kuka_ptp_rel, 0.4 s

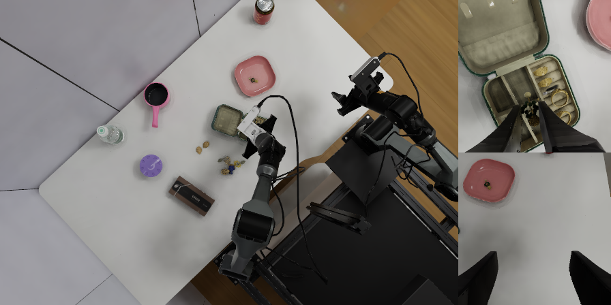R joints 0 30 -32 -1 55 1, 172 -305 231, 63 0 -78, -1 -100 -1, 68. L joints -60 117 -72 27 37 -92, 267 -40 61, 36 -11 -93, 17 -97 19, 17. Camera 216 134 1436, 4 -5 -100, -69 -72 0

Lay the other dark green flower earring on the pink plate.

R: GRIP(69.0)
L: PTP_REL {A1 1.76, A2 18.80, A3 -32.06, A4 -2.62, A5 4.77, A6 -2.18}
L: GRIP(10.8)
